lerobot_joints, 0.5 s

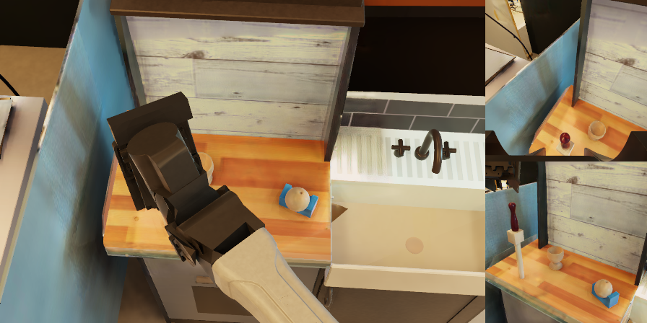R joints 41 64 58 -27 11 8, 268 202 259, 75 41 -52, 47 -88 -1, 46. Camera -128 63 1017, 48 3 -88, 5 -100 0
{"j1.pos": 41.4, "j2.pos": 63.8, "j3.pos": 58.3, "j4.pos": -26.7, "j5.pos": 10.8, "j6.pos": 7.5, "grip.pos": 62}

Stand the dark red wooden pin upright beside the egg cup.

{"j1.pos": 41.8, "j2.pos": 65.3, "j3.pos": 56.2, "j4.pos": -27.0, "j5.pos": 11.3, "j6.pos": 8.0, "grip.pos": 62}
